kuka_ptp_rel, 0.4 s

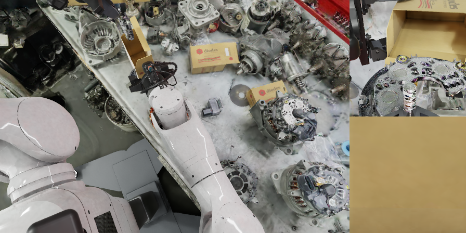R joints -23 -106 -11 -70 71 19 -1, 259 416 73, 0 86 -50, 100 0 0, 67. L joints 69 77 -35 -115 67 -33 52, 230 456 310, 39 -13 -91, -2 99 -15, 8. Camera 193 39 762, 12 26 -96, 91 -42 0

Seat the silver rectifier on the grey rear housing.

R: GRIP(31.4)
L: PTP_REL {A1 0.18, A2 -0.06, A3 -0.01, A4 -0.02, A5 -0.11, A6 0.04, A7 -0.17}
L: GRIP(0.0)
